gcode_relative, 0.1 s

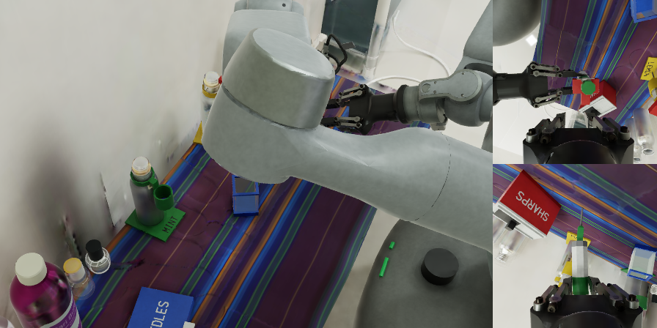R 417 -144 152, 88 13 -45, -31 88 -37, 25. L 419 -136 255, -7 -58 -81, 94 23 -25, 29. Camera 141 676 1068, 29 -55 -78, -89 -46 0

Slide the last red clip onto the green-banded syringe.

T1 G91 G1 X4.2 Y4.3 Z3.1 A0.6 B-0.2 C0.5 S0.0
T2 G91 G1 X-10.5 Y5.9 Z9.6 A0.0 B0.0 C0.0 S29.9
